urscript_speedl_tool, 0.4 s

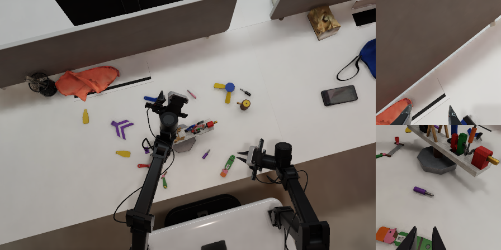R 219 1243 73, -87 44 23, 26 1 96, 16. L -86 1118 301, -8 40 91, 84 52 -15, 34. Camera 1353, 0 99 16, 100 0 0

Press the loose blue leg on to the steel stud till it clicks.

speedl(in_tool([0.000, 0.000, 0.000, 0.00, 0.00, 0.00]), a=5) # right
rq_move(210) # right
speedl(in_tool([-0.162, 0.043, 0.105, -0.51, -0.07, 0.53]), a=5) # left
rq_move(152) # left
